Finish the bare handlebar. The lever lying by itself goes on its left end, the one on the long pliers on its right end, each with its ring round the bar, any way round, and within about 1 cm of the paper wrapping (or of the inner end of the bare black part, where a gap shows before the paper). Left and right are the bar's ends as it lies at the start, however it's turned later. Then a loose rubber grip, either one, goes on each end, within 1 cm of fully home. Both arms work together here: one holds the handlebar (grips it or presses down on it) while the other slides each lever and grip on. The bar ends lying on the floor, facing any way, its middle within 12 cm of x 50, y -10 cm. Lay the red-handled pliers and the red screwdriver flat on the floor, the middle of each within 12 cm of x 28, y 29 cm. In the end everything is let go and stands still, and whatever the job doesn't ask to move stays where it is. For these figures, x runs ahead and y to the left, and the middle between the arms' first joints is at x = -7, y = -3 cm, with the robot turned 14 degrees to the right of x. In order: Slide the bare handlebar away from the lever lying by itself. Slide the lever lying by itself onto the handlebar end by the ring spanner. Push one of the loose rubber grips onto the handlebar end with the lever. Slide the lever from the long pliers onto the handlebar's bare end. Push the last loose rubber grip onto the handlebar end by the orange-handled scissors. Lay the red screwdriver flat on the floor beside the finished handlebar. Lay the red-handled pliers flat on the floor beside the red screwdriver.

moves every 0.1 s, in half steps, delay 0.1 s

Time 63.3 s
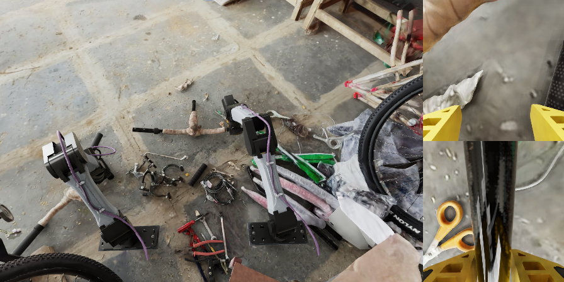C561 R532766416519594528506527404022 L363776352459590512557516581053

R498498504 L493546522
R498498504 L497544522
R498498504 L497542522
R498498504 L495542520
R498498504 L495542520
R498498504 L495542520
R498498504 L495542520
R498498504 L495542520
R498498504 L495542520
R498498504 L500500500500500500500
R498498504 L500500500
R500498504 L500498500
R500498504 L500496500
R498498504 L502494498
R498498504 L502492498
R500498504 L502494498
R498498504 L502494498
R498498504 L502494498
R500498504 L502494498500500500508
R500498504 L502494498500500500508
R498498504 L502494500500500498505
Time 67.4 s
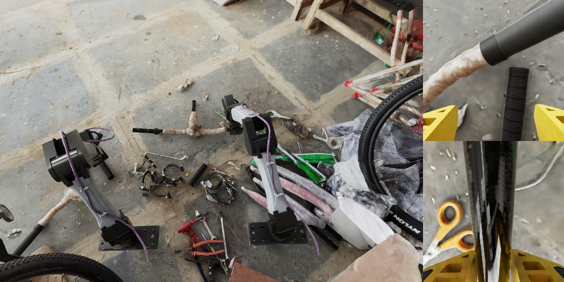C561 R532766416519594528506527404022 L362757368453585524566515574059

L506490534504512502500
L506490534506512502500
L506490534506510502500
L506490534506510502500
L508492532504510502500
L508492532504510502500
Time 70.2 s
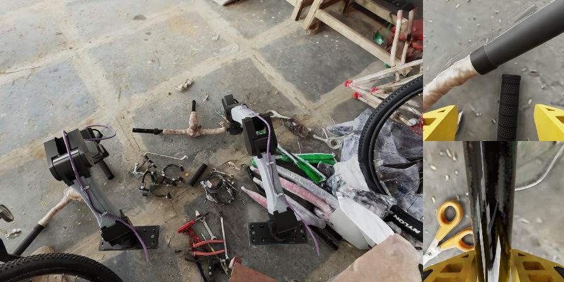C561 R532766416519594528506527404022 L363756371453584527568516571059

L502502506
L500506506
L500506508
L500504506
L500502506
L500500508
L500500506
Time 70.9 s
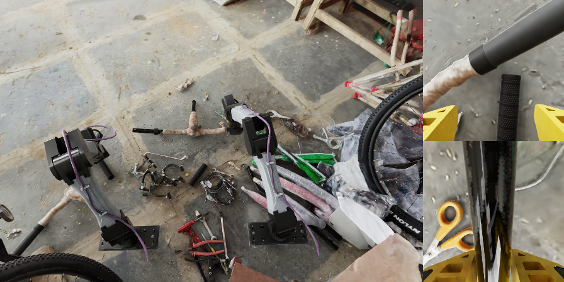C561 R532766416519594528506527404022 L363757371453584527569516571059

L500500506
L502500506
L502500506
L502500506
L502500506
L502500506
L502500504
L502500504
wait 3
L506524500506502500500
L510548497512504501500
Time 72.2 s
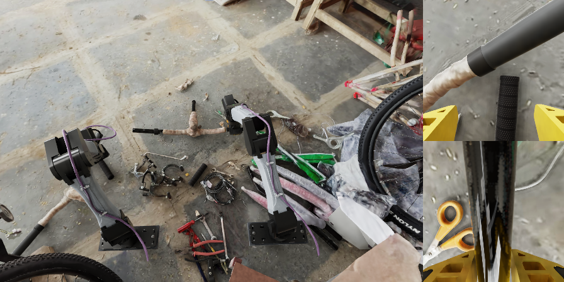C561 R532766416519594528506527404022 L363757372453584528569515571059

L517570491514506501500
L523582481514506501500
L517570489516506503500
L508554502518506505500
L501540510518504507500
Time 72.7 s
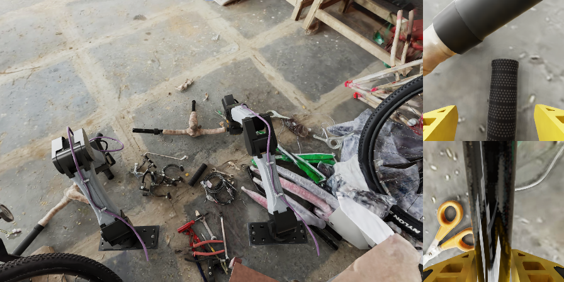C561 R532766416519594528506527404022 L366772370454582534571511570059

L497534512516504505500
L494530508510502503500
L492526508508502504500
L487516511506500504500
L487510511506500504500
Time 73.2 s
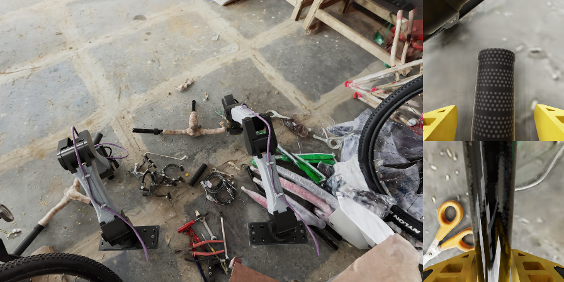C561 R532766416519594528506527404022 L366781371453579539572509569059

L488506507
L492508500
L494506496
L496506492
L497506490
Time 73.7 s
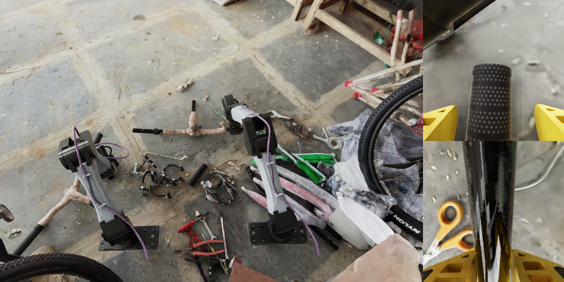C561 R532766416519594528506527404022 L365781374452577542572508568059

L499506490
L499508490
L499508490
L497506490
L499506490
L499508490
L499506490
L497506488
L497506488
L499506490
L499508490
L499506490
L497506488
L499508490
L499506490
L499506490
L499506488
L499508488
L499508488
L499508488
L499508488
L499508488
L501506490
L501506490
L501506490498498496460
L501506490498498496460
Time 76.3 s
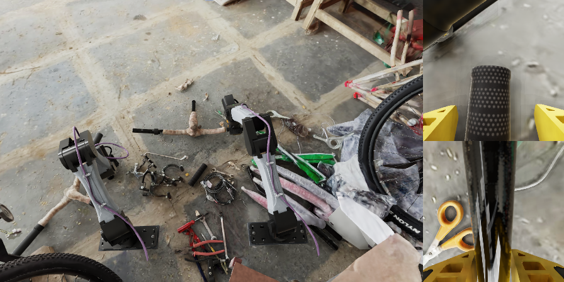C561 R532766416519594528506527404022 L365781374452577542573508568051

L499506490498498498460
L501506490498498496470
L501506490498498496470
L501506490498498496470
L501506490
L501506490
L501506490
L501506490
L501506490
L501506490
L501506490
L502506492
L511470483
L521434475
L528408472494502498490
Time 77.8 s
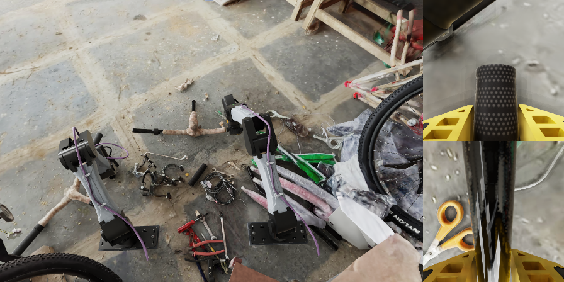C561 R532766416519594528506527404022 L366781372453578542573508568031

L521384491496506502490
L511388517496516508490
L515410521489528511490
L525438521479540509490
L529450520473546510490
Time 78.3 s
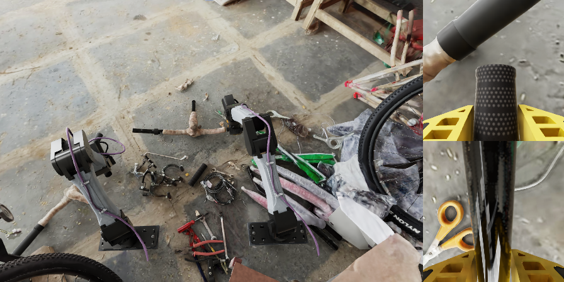C561 R532766416519594528506527404022 L367766370454578541575510565031

L524446531475550512490
L518434541479552513490
L517430545481554515490
L519432543481554515490
L520436541481554513490
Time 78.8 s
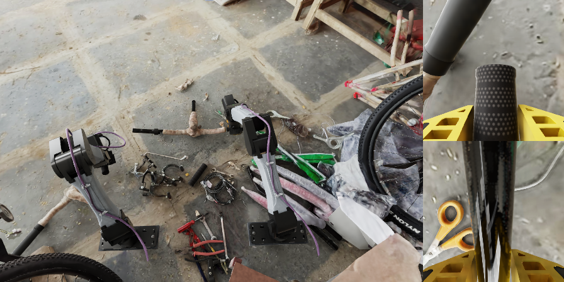C561 R532766416519594528506527404022 L371762372463584539590523536031

L522436539481556513490
L522436539483556513490
L522432539483556513490
L522432539485556513490
L524432539485558513490
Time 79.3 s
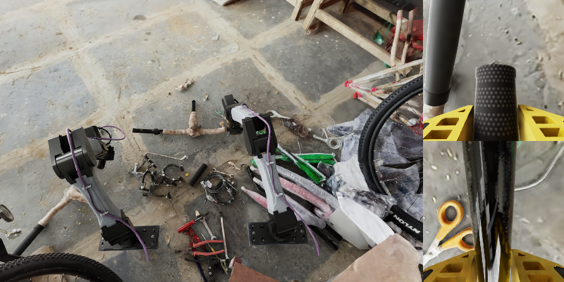C561 R532766416519594528506527404022 L373757377471588537595530503031

L524434539487558511490
L524434537487558511490
L526434536489558511490
L528438534487560511490
L530440532487560509490
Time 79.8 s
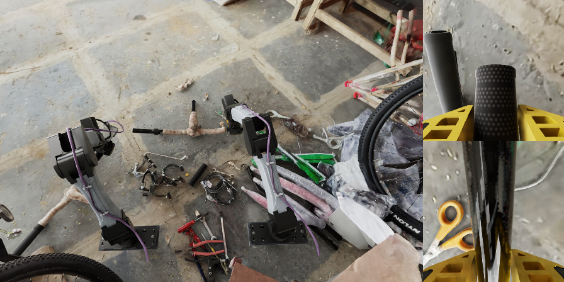C561 R532766416519594528506527404022 L375752382478591536589534470031

L530444532489560509490
L532450530489560509490
L534460524486560507490
L536464524484562507490
L535472522484562505490
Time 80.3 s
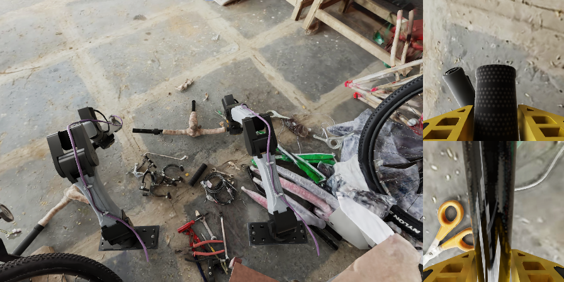C561 R532766416519594528506527404022 L376744388485592537572536441031

L537482518482562503490
L541488514482560503490
L541488514484560503490
L543486513484562503490
L541484516486562501490
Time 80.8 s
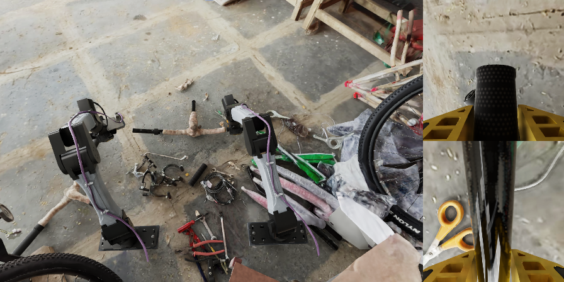C561 R532766416519594528506527404022 L377741393492593536550535421031

L539484516486562501490
L541486514488562501490
L543488511488562501490
L545492509488562499490
L545496511488560499490
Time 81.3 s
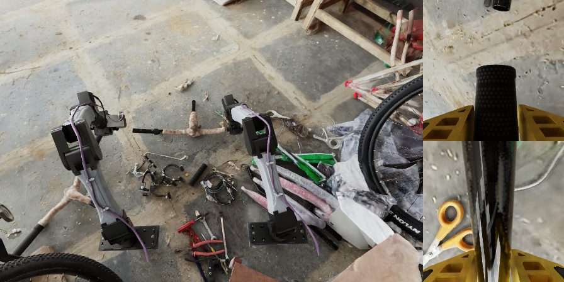C561 R532766416519594528506527404022 L379739400500594533519533407031

L543508509488550497490
L542518505490540497490
L542528501490528497490
L538530500492520496490
L532520502494514496490
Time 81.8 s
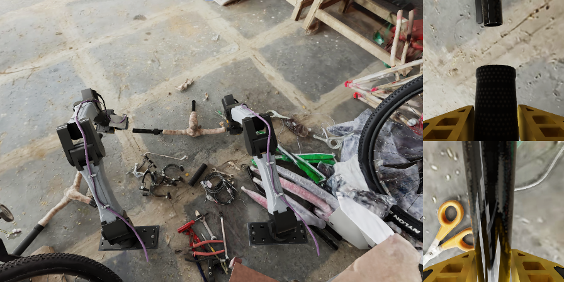C561 R532766416519594528506527404022 L382743404507596529494529405031

L526510504496510496490
L522496507500508498490
L520490507500508498490
L520488505500506498490
L520488505500506498490
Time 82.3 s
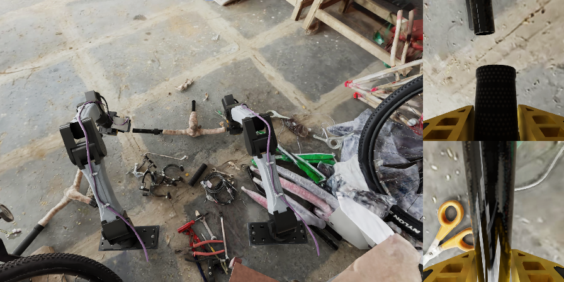C561 R532766416519594528506527404022 L383747404508596527491527404031

L520488505500506498490
L520488505500506498490
L520488505500506498490
L520488505500506498490
L518490505500506498490
L512492501
L506494496
L502498492
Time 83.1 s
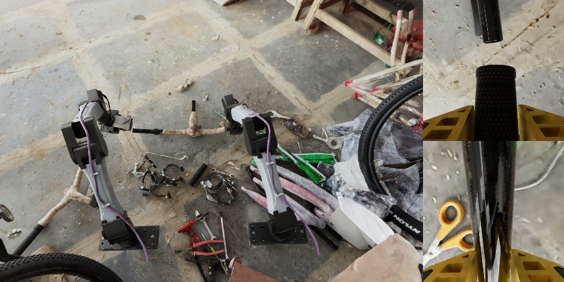C561 R532766416519594528506527404022 L386746406509596528489529405031

L502498492
L502498492
L502498492
L502498492
L502498492
L500498494
L500496498
L500496498
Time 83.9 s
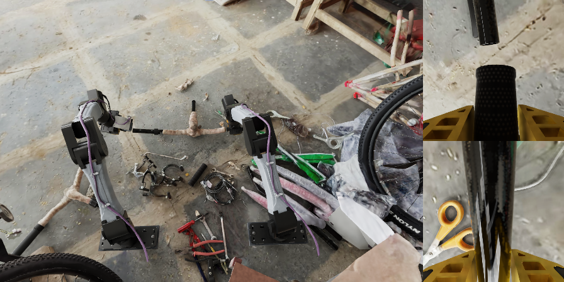C561 R532766416519594528506527404022 L386746405510596526488527405031

L500496498
L498496500
L498496500
L498496500
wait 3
L500508504500498498490
L501518510500496498490
L500518508
L502530506498494498490
L504534506498492498490
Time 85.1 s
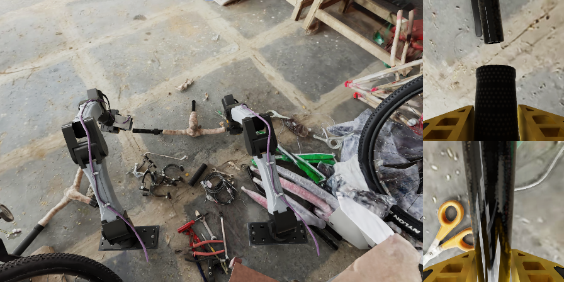C561 R532766416519594528506527404022 L386746406510596527488528405031

L505534510500492498490
L505526512502492498490
L503522516504492500490
L503520520504492500490
L503526520504492500490
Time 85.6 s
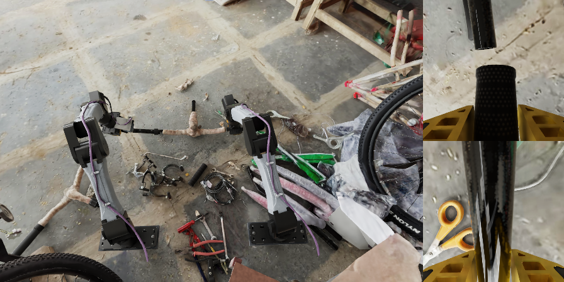C561 R532766416519594528506527404022 L386749405511596524490525404031

L503528520504492500490
L501522518504492500490
L499516518506494500490
L499510518506494502490
L499508516506494502490
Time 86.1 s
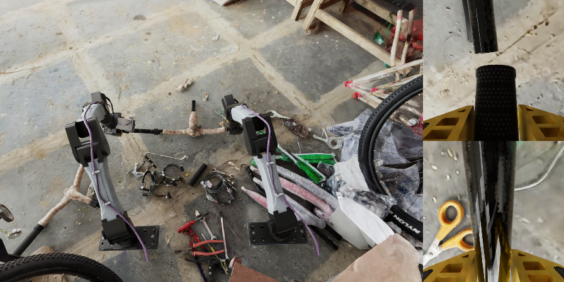C561 R532766416519594528506527404022 L387752406511596524491525404031

L499508514504494502490
L501510514504494500490
L501510514504494500490
L501510514504494502490
L501510512504494502490
L501512512504496500490
L501512510504496500490
L501512510504496500490
L501512510504496500490
L499512510504496502490
L499512510504496502490
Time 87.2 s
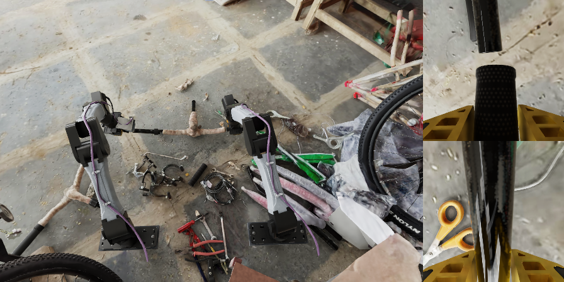C561 R532766416519594528506527404022 L387752407511596525492526404031

L500512508
L500514504
L502514502
L502514502
L502514502
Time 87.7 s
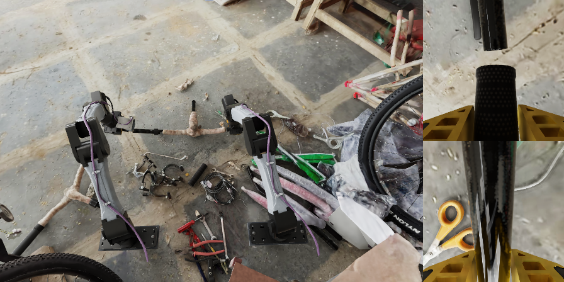C561 R532766416519594528506527404022 L387751408510596527492528404031

L502514502
L502514502
L502514502
L502514500
L502514500
L502514500
L502514498
L502514498
L502514498
L526514496496500496490
L546516497494502492490
L546514497494502492490
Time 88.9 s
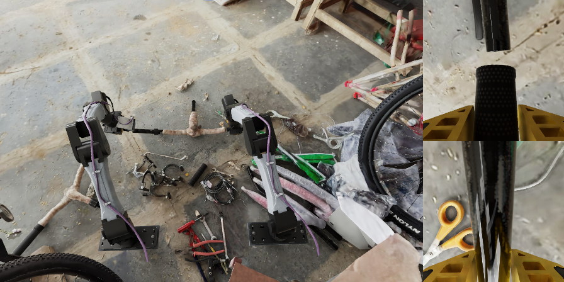C561 R532766416519594528506527404022 L388752408510596527492528404031

L542514497496500492490
L530512494496498492490
L524514493496498494490
L520514493496498494490
L513524491494498496490
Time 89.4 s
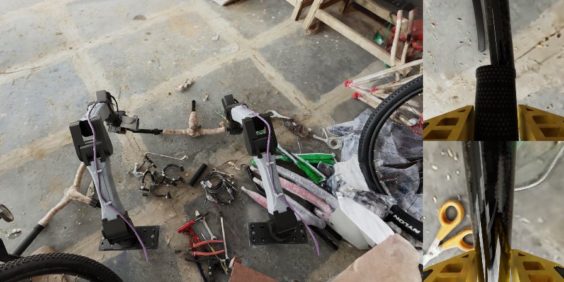C561 R532766416519594528506527404022 L391752409512596527491528404031

L507530490494498496490
L503536490494496498490
L503536490494496498490
L503542488492496498490
L501546484492496498490
L499552482490496499490
L499554482490496497490
L499552482490496497490
L501548484492496496490
L503540486494496496490
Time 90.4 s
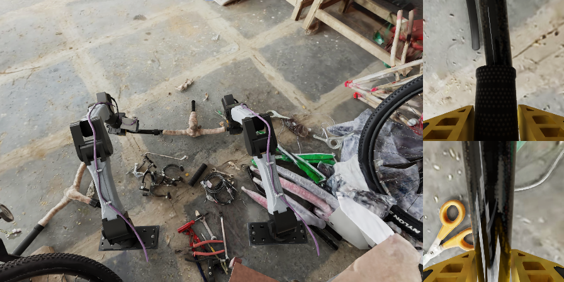C561 R531765417520594528507528404022 L390755408511596525492526404031

L505528490496498496490
R502504498 L504522492
R502504498 L505524490
R500504498 L504522492
R500504498 L504522492
R502504498 L504522492
R502504498 L504522492
R500504498 L504522492
R500504498 L504522492
R502504498 L504522492
R502504498 L504522492
R500504498 L506522492
R500504498 L503522490
R502504498 L504522492
L504522492
R502504498 L504522492
R500504498 L504522492
R500504498 L504522492
R500504498 L504522492
R500504498 L504522492
R500504498 L506522492
R500504498 L504522492
L504522492
R500504498 L527524486495502486490
L545526483495506476490
L545526481495506476490
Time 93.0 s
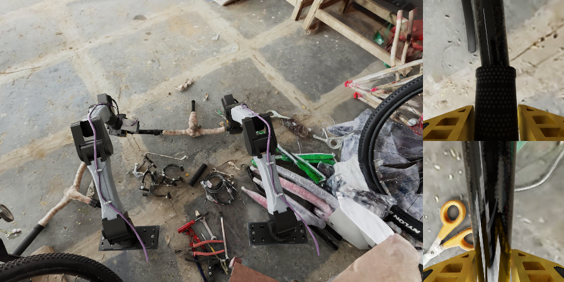C561 R531765417520594529507528404022 L391757408512596524493525403031

L545526487500508468490
L547524489504512462490
L547524489507514455490
L548522491509516453490
L548518491511518455490
